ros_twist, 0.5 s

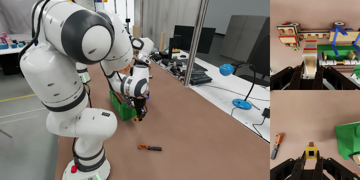R 310 -347 103, 0 0 -100, 3 100 0, 32. L 396 44 179, -50 -7 -87, 11 -99 1, 32. Camera 53 -936 716, 30 79 -53, 93 -36 0

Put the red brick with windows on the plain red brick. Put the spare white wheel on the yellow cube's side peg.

right_twist: {linear: {x: 0.000, y: 0.000, z: 0.000}, angular: {x: 0.00, y: 0.00, z: 0.00}}
right_gripper: {position: 0.000}
left_twist: {linear: {x: 0.000, y: 0.003, z: -0.002}, angular: {x: 0.00, y: 0.00, z: 0.00}}
left_gripper: {position: 0.000}
